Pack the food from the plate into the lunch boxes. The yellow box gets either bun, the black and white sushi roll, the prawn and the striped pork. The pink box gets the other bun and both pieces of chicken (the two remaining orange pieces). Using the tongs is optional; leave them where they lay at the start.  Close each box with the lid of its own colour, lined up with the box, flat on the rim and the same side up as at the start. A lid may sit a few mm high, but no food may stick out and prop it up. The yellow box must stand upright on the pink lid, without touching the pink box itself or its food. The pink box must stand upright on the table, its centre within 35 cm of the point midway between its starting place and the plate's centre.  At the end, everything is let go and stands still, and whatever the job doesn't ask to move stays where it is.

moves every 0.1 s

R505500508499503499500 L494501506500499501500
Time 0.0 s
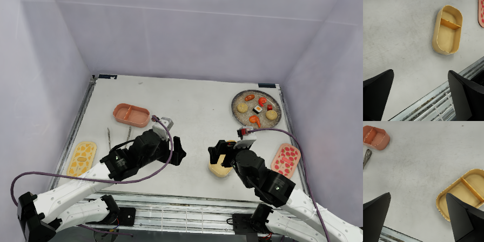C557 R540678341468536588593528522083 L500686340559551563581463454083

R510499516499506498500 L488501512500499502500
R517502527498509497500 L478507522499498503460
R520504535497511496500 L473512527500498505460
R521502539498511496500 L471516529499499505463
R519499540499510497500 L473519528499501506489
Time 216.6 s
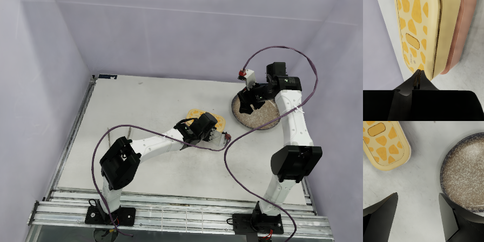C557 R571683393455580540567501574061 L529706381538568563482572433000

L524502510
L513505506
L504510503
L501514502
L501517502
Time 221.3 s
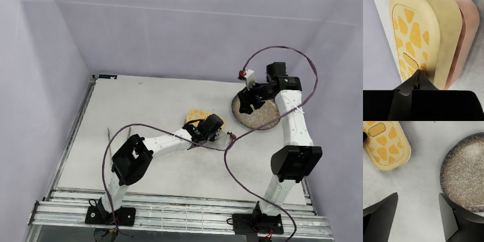C557 R571683393455580540567501574061 L534712384537568564482572433003

L489462474500501499540
L485461468501500498533
L485469464
L496458473504501493500
L507440489509501486500
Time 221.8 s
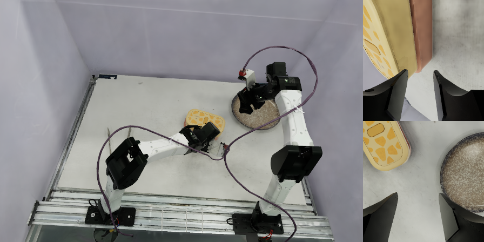C557 R571683393455580540567501574061 L523718372526579555472561426039

L511429496512500483500
L515429502513500482500
L514435500513500483500
L513439498512501484500
L512439497512501485500
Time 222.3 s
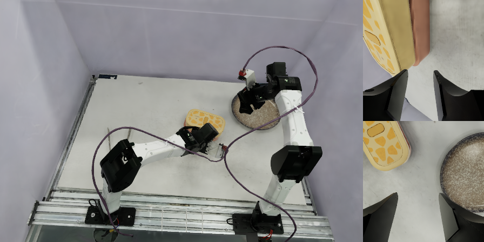C557 R571683393455580540567501574061 L522715369527579555473561425039

L513436498513501484500
L514435499513500483500
L513436499513500484500
L514438501513500484500
L514440503513500484500
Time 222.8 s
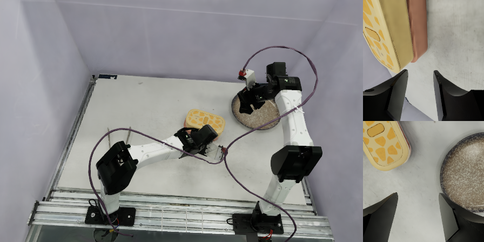C557 R571683393455580540567501574061 L521713366528579555473561425039

L514441505513500484500
L514441506513499484500
L515440507513499484500
L516440507513499484500
L515443507513500485500
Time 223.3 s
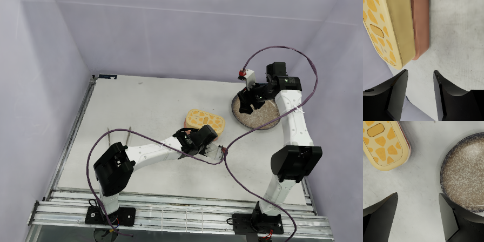C557 R571683393455580540567501574061 L521710366529577557475563427039

L515451508511500486500
L513462509509500488500
L510476508506500492500
L506491505503500496500
L502501502
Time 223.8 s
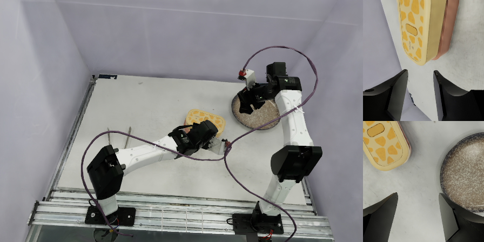C557 R571683393455580540567501574061 L525698368538567563484572433039

L500503500
L499504500
L499505500
L499505500
L499505500
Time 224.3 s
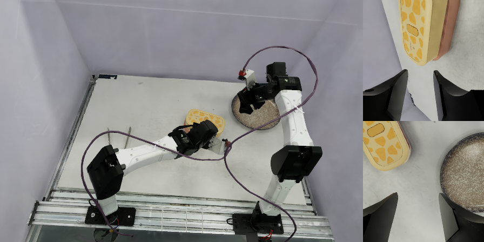C557 R571683393455580540567501574061 L525698368538567564484573433039

L499505500
L499504500
L499504499
L499504500
L499504500
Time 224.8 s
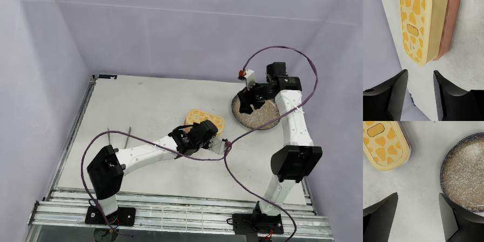C557 R571683393455580540567501574061 L525698368538567564484573433039

L499504500
L499504499
L500504499
L500504499
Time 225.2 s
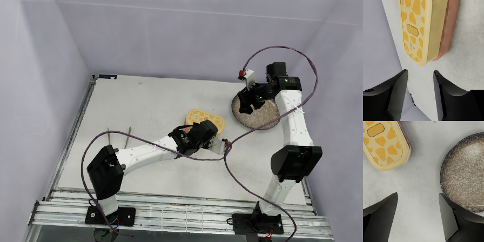C557 R571683393455580540567501574061 L525698368538567564484573433039

L499504499
L499504499
L499504499
L499504499
L499504499
done
